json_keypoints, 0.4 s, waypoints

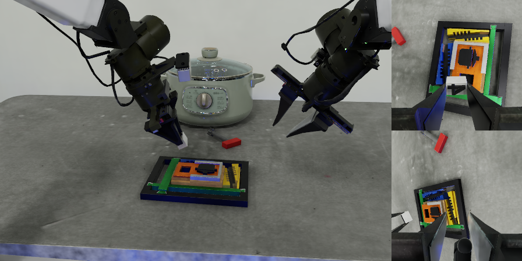R 322 -139 119, 34 50 -79, -20 -79 -58, 28. L 318 56 95, 23 -44 -87, -97 -12 -20, 25. Camera -338 -46 368, 93 9 -37, 10 -99 0
{"right": {"points": [280.3, -199.1, 214.0, 326.3, -120.2, 132.7, 316.8, -157.7, 104.8]}, "left": {"points": [290.1, 108.0, 199.2, 295.5, 52.9, 90.3, 339.7, 58.3, 99.3]}}

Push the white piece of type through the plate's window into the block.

{"right": {"points": [282.5, -206.7, 219.5, 326.6, -158.4, 116.1, 311.3, -201.5, 100.7]}, "left": {"points": [303.2, 70.4, 191.9, 296.6, 47.3, 73.0, 331.4, 48.0, 76.1]}}
